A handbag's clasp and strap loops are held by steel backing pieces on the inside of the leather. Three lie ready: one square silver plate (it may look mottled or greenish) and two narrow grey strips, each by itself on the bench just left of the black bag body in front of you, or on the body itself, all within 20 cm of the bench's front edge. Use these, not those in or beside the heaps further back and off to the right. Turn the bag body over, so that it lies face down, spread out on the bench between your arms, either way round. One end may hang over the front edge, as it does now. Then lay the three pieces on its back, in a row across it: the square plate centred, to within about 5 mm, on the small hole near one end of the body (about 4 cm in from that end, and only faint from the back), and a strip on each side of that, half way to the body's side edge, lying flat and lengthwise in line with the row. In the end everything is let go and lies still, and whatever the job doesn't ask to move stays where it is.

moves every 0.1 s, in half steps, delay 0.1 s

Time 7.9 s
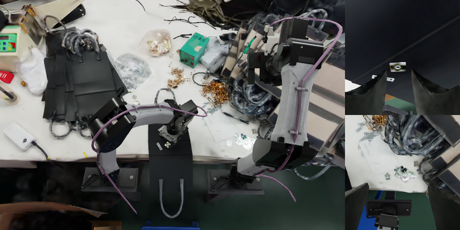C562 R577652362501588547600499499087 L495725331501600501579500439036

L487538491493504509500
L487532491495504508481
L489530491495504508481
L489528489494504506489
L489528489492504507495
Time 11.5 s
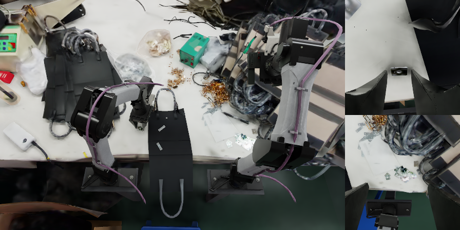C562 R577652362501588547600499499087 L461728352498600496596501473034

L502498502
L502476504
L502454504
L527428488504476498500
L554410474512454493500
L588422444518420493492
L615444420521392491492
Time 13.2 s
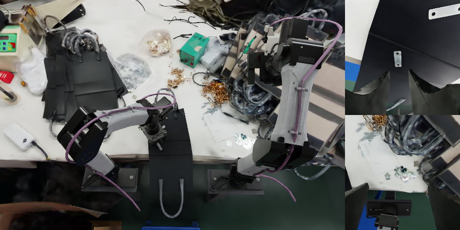C562 R577652362501588547600499499087 L484722329502600500586498552027

L500496500
L498494502
L498494502
L498496502
hold
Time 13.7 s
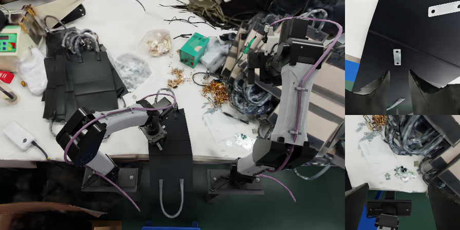C562 R577652362501588547600499499087 L484721328502600501585497552027

hold
hold
L498518498496500502500
L496534498494500504500
L496542496492500507500
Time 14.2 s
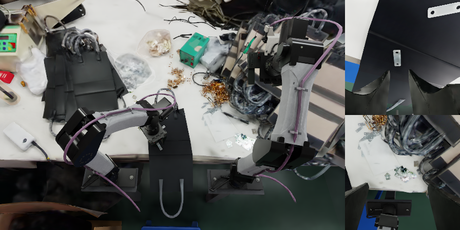C562 R577652362501588547600499499087 L484722329502600503585497552027

L494544494491500509500
L494536494491500509500
L496532496492500507500
L496528498492500507500
L496524498494500504500
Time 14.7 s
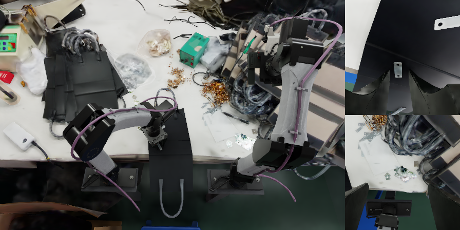C562 R577652362501588547600499499087 L484727329500600500585500552027

L496524498494500504482
L496524496494500504482
L492524495492500507489
L487524493493500509500
L487494493493500509500
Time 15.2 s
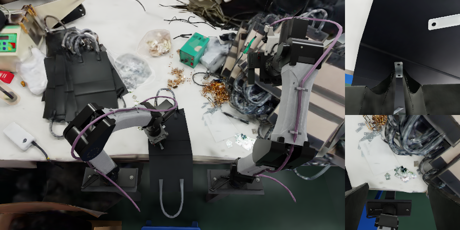C562 R577652362501588547600499499087 L485727329501600501585498552010

L487464493493500509500
L466434526495526508500
L461408575504552496500
L434424619507586487500
L404454629507614489500
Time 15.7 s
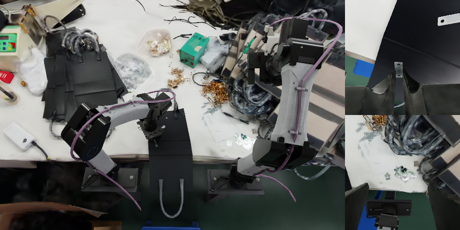C562 R577652362501588547600499499087 L478718332496600495590506543010

L386484628504632496500
L378502624498642500500
L391526610496632500500
L404544597498618498500
L440556564498584498500
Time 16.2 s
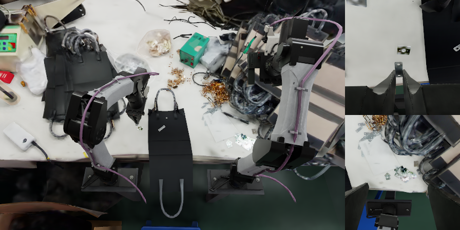C562 R577652362501588547600499499087 L457717355498600498597501477010

L471560540500554498500
L489540521498530498500
L490526503494516498500
L492518499494508498500
L492516499494504498500
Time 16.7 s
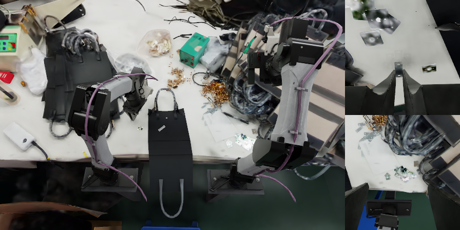C562 R577652362501588547600499499087 L452724362499600501587501451010

L494516498494502498500
L494514498494502498500
L496512500
L498508500
hold
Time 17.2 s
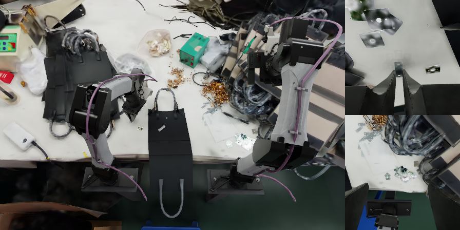C562 R577652362501588547600499499087 L451725362499600499586501449010

hold
hold
hold
hold
hold
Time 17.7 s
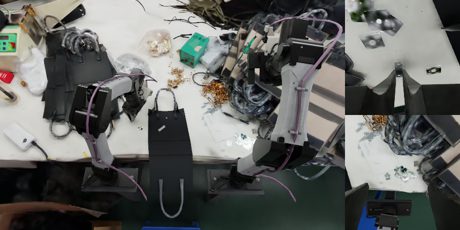C562 R577652362501588547600499499087 L451726362499600498586500449010

hold
hold
L500506502498500502500
L500514502496500502500
L500510502496500502518
L502502506500500500518
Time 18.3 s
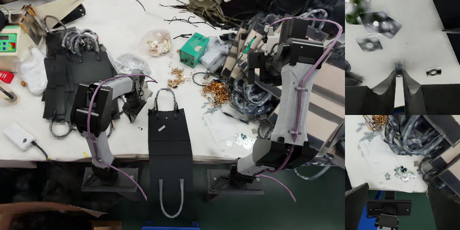C562 R577652362501588547600499499087 L451727361499600496586499449013

L503494508502500500510
L503494508
L501494510
L501494510
L503472510
L503450510
L524432500504506500500
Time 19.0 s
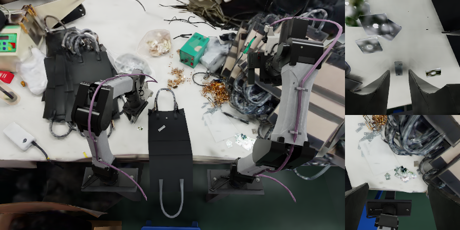C562 R577652362501588547600499499087 L451726361499600494586498449027

L548422495508510499500
L589432484514520497500
L623446476518528495500
L632466463514528495500
L628478459512526495500
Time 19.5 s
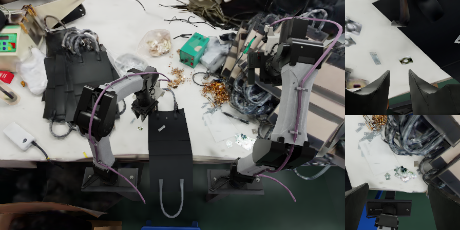C562 R577652362501588547600499499087 L465718358498600496578499437027

L612490466510520495500
L598500469508516495500
L565520484506508498500
L537534489
L516524493
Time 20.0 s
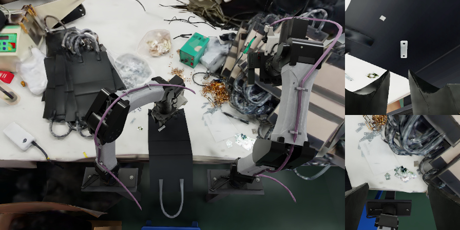C562 R577652362501588547600499499087 L485719352501600501566500425027

L503514490
L499508486
L499508486
L499506486
L497506488
